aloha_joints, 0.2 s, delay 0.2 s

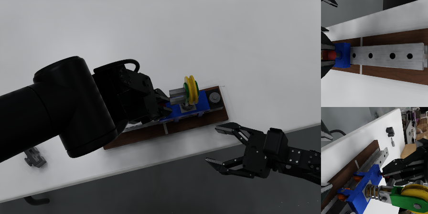R joints -17 -44 72 -80 -30 -21 8, 325 -74 44, 44 79 -42, 87 -49 0, 68. L joints -73 31 -107 -87 -133 -28 23, 418 27 103, 2 -50 -87, 100 5 -1, 18. Camera 212 70 825, 27 -5 -96, -19 -98 0
[-1.267, 0.533, -1.861, -1.511, -2.317, -0.495, 0.408, 0.17, -0.296, -0.773, 1.248, -1.394, -0.530, -0.372, 0.146, 0.64]

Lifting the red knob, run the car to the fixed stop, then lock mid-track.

[-1.261, 0.526, -1.859, -1.503, -2.318, -0.489, 0.407, 0.00, -0.296, -0.773, 1.248, -1.394, -0.530, -0.372, 0.146, 0.65]
